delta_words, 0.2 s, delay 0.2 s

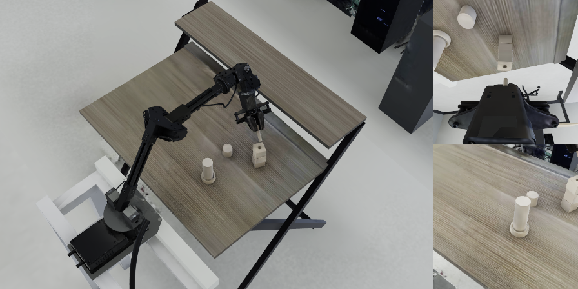R 101 1130 784, 26 78 -57, 92 -2 39, 7. Camera 1283, -1 84 54, 100 1 0

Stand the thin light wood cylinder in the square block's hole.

R right 2 down 5 near 6 tipaway 4 tipleft 2 close 7
